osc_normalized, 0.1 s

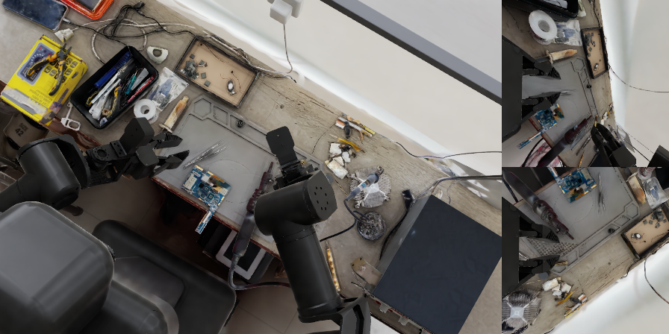R 410 -199 58, 19 15 -97, 79 -60 6, 28. L 336 57 60, 57 -44 -70, -47 -87 16, 29. Camera 219 -201 1363, 12 7 -99, 50 -87 0

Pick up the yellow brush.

[0.031, -0.014, -0.017, -0.020, 0.034, 0.041, 0.41, 0.012, -0.036, -0.019, -0.004, 0.011, -0.014, 0.41]
